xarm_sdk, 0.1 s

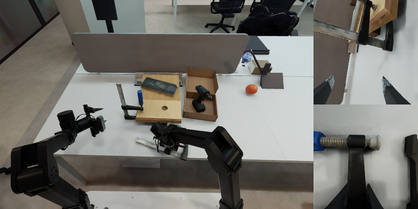R 320 -73 13, 35 -13 -93, -34 -94 0, 25. L 416 295 152, 75 -57 -34, -47 -11 -88, 70. Camera -100 -12 826, 66 2 -75, 2 -100 -1
right.set_servo_cartesian([320.4, -73.3, 12.8, 179.9, -21.9, -20.0])
right.set_gripper_position(243)
left.set_servo_cartesian([415.9, 295.1, 151.8, -111.0, -20.3, -119.4])
left.set_gripper_position(677)

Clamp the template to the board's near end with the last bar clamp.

right.set_servo_cartesian([316.3, -75.5, 7.9, 178.8, -20.7, -19.3])
right.set_gripper_position(0)
left.set_servo_cartesian([416.2, 295.7, 163.6, -109.2, -18.2, -121.5])
left.set_gripper_position(680)
